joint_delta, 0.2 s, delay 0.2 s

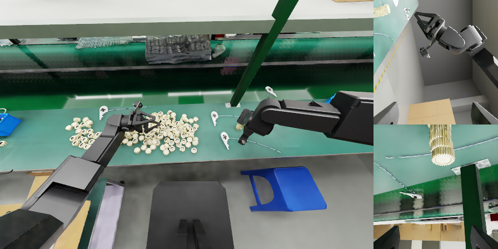R joints -57 44 91 -106 6 74 67, 513 -273 180, 60 -36 -72, 50 86 -1, 59. L joints 12 -28 -20 70 125 -24 -83, 483 159 204, 1 -100 9, -14 8 99, 60. Torso joints 22. Base. Camera 218 24 641, 50 0 -87, 0 -100 0

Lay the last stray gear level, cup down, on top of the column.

done
